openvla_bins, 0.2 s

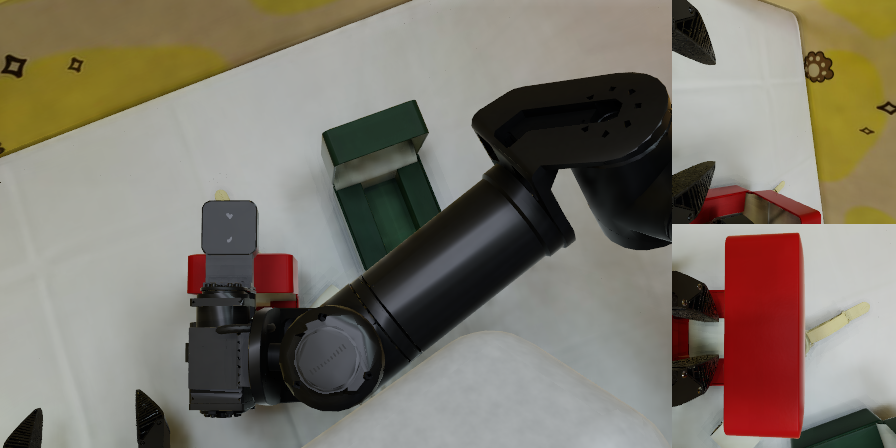R -89 131 957, 0 12 99, 100 -1 1, 32. L -244 169 906, -16 -66 73, 98 -18 6, 92. Camera 1013, 0 -22 -97

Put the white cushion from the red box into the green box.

129 128 128 128 128 128 60 128 128 128 128 128 128 255
